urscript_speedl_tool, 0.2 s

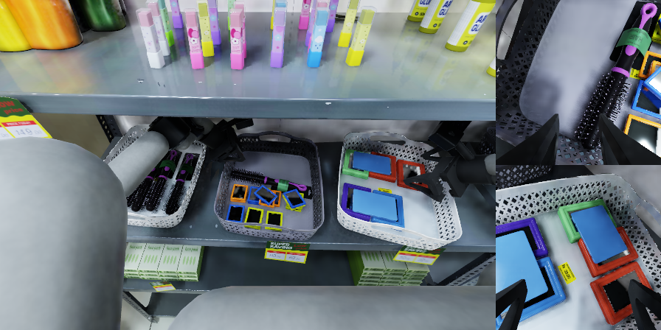R 399 418 394, -38 67 64, 69 -26 68, 86. L -23 467 499, 62 76 20, 19 11 -98, 34. Base. Camera 547, 0 72 70, 100 0 0

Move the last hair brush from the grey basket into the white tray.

speedl(in_tool([0.000, 0.000, 0.000, 0.00, 0.00, 0.00]), a=5) # right
rq_move(7) # right
speedl(in_tool([0.105, 0.134, 0.126, -0.57, 0.03, 0.83]), a=5) # left
rq_move(161) # left
set_base([0.000, 0.000, 0.00])
